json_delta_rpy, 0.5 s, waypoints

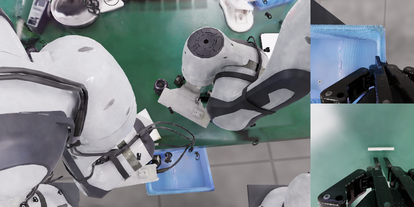R 326 -92 13, 5 -2 -100, 48 88 1, 12. L 104 47 -57, -34 -26 -90, -17 96 -22, 3. Camera 4 -6 863, 34 3 -94, 1 -100 -3

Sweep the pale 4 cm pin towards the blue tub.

{"right": {"position": {"x": -15.2, "y": 9.1, "z": 1.0}, "rotation": {"roll": -0.3, "pitch": 0.0, "yaw": 4.1}, "grip": 0.14}, "left": {"position": {"x": -0.1, "y": 0.0, "z": 0.0}, "rotation": {"roll": -0.1, "pitch": 0.0, "yaw": 0.0}, "grip": 0.00}}
